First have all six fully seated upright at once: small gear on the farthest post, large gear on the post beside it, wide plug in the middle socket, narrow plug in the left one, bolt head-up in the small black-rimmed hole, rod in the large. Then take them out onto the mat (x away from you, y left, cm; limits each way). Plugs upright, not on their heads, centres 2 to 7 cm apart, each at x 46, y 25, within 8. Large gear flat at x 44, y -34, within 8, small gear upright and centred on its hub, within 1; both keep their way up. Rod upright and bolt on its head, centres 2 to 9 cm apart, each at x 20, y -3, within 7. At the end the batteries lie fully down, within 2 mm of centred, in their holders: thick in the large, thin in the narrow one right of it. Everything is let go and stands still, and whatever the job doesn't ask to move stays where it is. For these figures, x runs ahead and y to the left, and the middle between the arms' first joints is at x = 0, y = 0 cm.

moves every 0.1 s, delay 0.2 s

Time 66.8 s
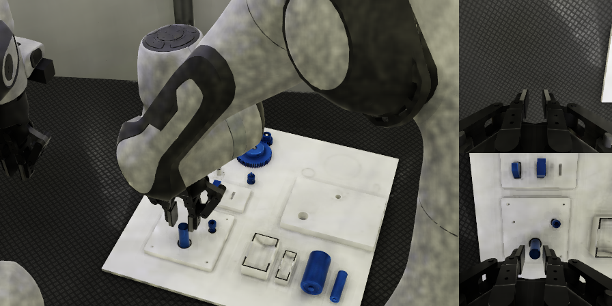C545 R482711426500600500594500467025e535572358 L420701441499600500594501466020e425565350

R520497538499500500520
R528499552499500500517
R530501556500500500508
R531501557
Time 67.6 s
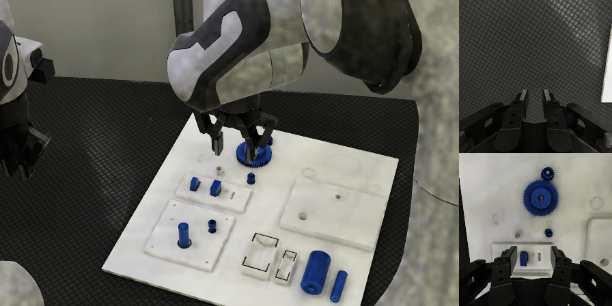C545 R505710464500600500594500466044e540581373 L420701441499600500594501466020e425565350

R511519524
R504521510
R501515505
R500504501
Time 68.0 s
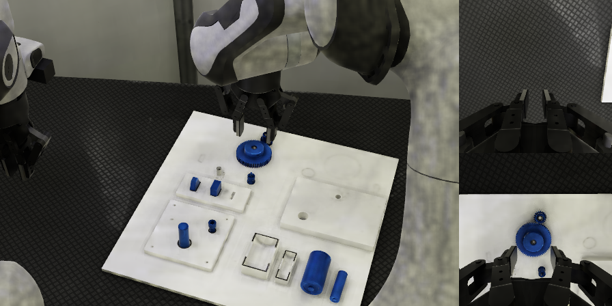C545 R510716475500600500594500466044e542587381 L420701441499600500594501466020e425565350

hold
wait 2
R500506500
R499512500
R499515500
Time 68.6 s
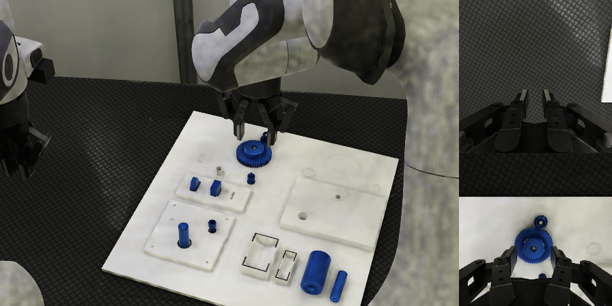C545 R510718475500600500594500466044e542589383 L420701441499600500594501466020e425565350

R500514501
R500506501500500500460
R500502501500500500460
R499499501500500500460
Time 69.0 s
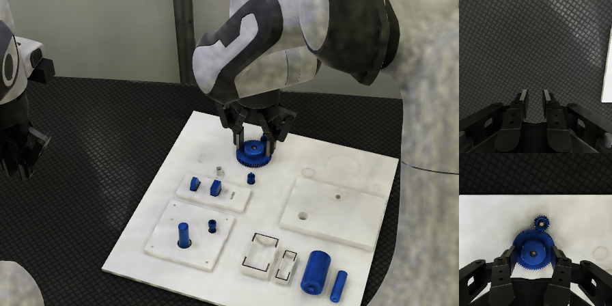C545 R510723475500600500594500466041e542591385 L420701441499600500594501466020e425565350

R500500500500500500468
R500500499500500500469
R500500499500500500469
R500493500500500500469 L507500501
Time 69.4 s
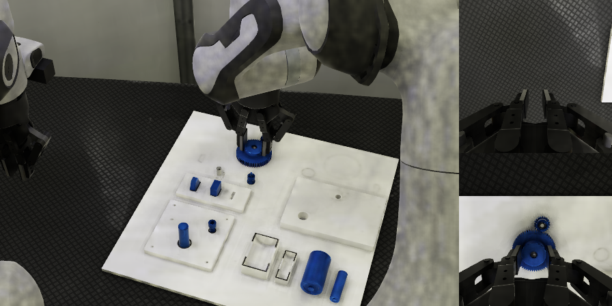C545 R510723475500600500594500466031e542591385 L420701441499600500594501466020e425565350

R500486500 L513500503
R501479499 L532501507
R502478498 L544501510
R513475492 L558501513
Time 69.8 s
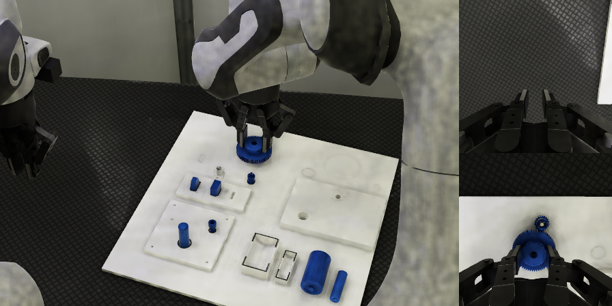C545 R510718475500600500594500466031e542589382 L425701442499600500594501466020e426565351

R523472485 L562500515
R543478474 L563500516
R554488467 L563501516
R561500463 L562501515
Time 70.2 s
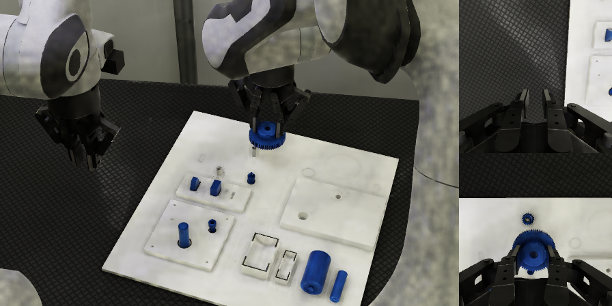C545 R520707471501600500594499466031e546582374 L451701447500600500594501466020e430567357

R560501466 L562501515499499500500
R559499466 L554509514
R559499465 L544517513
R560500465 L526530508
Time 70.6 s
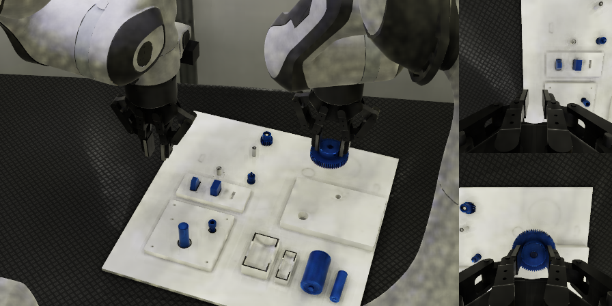C545 R546707456500600500594499466031e552574363 L477702453500600500594500466020e434571368

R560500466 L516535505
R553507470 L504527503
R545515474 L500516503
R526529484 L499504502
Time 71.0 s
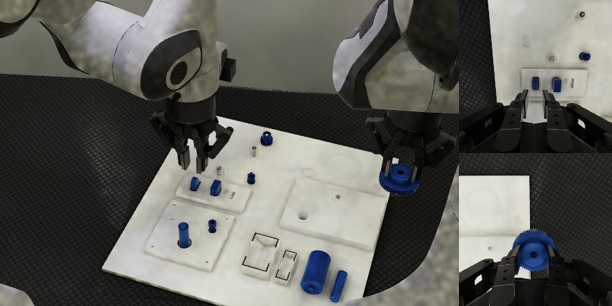C545 R572707442500600500594500466031e557571356 L485715454500600499594500467020e437576378

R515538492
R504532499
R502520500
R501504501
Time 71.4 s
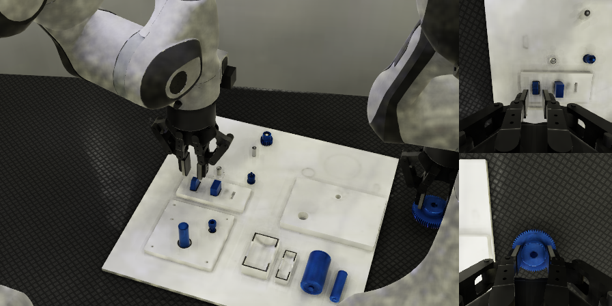C545 R580721437500600500594500466031e561573359 L485716455500600499594500467020e438578380

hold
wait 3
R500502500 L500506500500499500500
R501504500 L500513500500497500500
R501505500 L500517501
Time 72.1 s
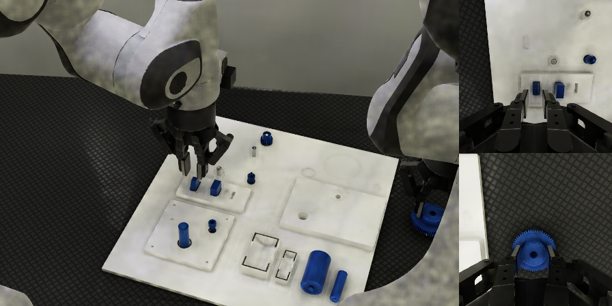C545 R580722437500600500594500466031e562575363 L485717455500600499594500467020e438578381

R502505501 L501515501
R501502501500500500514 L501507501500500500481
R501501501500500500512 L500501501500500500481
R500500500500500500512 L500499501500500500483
